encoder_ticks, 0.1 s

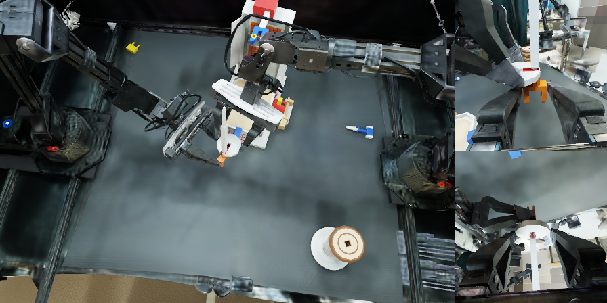R joints -10 19 -12 30 73 104, -30 34 181, -44 23 -87, -48 -88 1, 51. L joints 15 12 55 -133 72 163, -49 51 144, -50 -86 -1, -86 50 0, 34. Camera -305 21 802, 38 2 -93, 9 -100 1
1931,2266,1914,2389,2884,3230,51,2223,2186,2675,536,2871,3906,34

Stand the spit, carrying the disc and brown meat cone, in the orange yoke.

1931,2266,1914,2390,2884,3230,10,2224,2183,2676,530,2868,3904,0
